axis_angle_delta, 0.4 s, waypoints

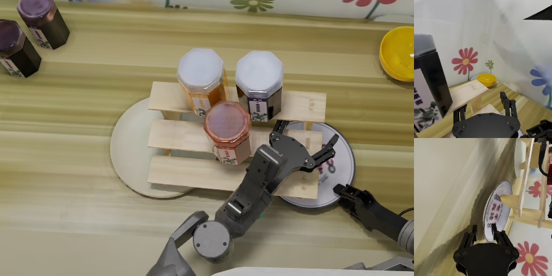R 307 -179 33, 55 57 -62, 43 44 79, 32. L 398 -100 155, 78 -62 5, -63 -77 11, 72. Camera 119 65 894, 32 2 -95, 5 -100 0

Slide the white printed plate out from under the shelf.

right position: 0.2 0.3 -0.3; rotation: -0.13 0.29 0.95 0.1; gripper: 1.5
left position: 0.0 0.0 0.0
